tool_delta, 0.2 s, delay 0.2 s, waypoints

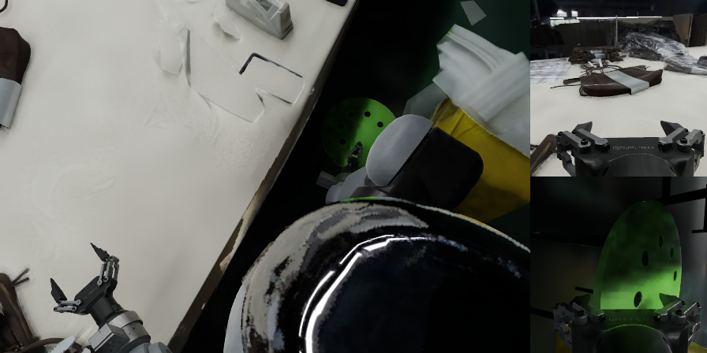R 319 1354 437, 31 63 71, 24 -78 58, 102. L -406 842 38, -68 28 68, 71 2 71, 102. Camera 1013, 0 97 25, 100 0 0

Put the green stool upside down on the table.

R501498500500500500449
